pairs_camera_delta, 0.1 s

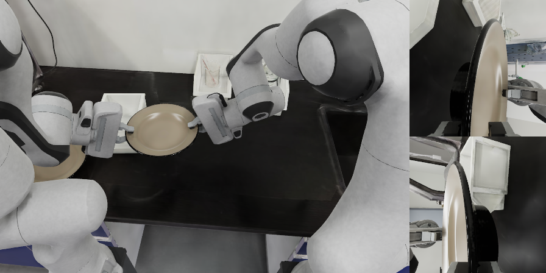R -37 -29 884, -93 30 20, 35 58 74, 6. L -231 -8 852, 90 8 43, 36 -69 -62, 20. Camera 811, 1 -67 -75

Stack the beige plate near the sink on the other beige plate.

R: position x=+0 y=+0 z=+0 rotation rx=-0.1 ry=+0.1 rz=+0.0 grip=-6 | L: position x=+2 y=+2 z=+6 rotation rx=+1.0 ry=+0.4 rz=+0.9 grip=-20
